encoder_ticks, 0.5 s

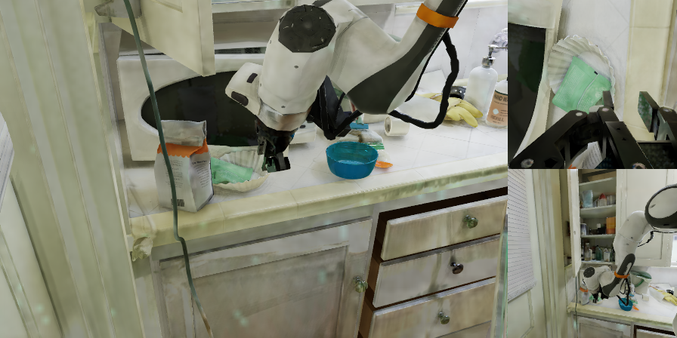R joints -12 5 21 -142 -72 148 25, 521 26 119, 39 -42 -82, -61 56 -57, 31. Camera 178 677 520, 43 -75 -50, -87 -49 0
1910,2107,2288,437,1228,3737,2334,31

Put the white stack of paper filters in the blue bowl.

1899,2164,2266,472,1139,3778,2375,31
